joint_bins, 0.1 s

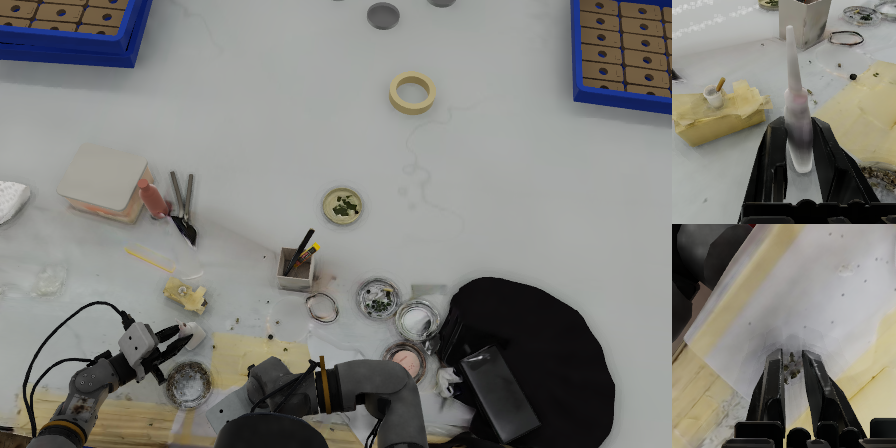R joints -67 -4 81 -8 1 57 60, 134 90 13, -17 20 -97, 76 65 0, 13. L joints 12 76 -22 10 -60 -26 -41, 243 230 57, 67 -64 -38, -69 -72 1, 16. Camera 39 -40 1030, 42 2 -91, 11 -99 2

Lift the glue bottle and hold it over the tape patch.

128 128 128 128 128 128 128 41 127 130 128 127 127 129 126 34
